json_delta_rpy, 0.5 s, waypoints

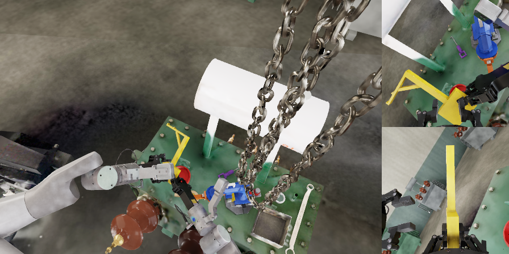R 441 202 183, 55 83 -4, 46 -34 -82, 18. L 433 223 262, 63 -40 -67, -76 -49 -43, 35. Camera 149 0 1107, 47 22 -86, 43 -90 0

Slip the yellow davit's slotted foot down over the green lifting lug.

{"right": {"position": {"x": 0.4, "y": -0.2, "z": 0.4}, "rotation": {"roll": -0.3, "pitch": -0.3, "yaw": 0.1}, "grip": 0.00}, "left": {"position": {"x": -4.7, "y": 2.1, "z": -4.7}, "rotation": {"roll": 49.0, "pitch": -4.3, "yaw": -52.1}, "grip": 0.52}}
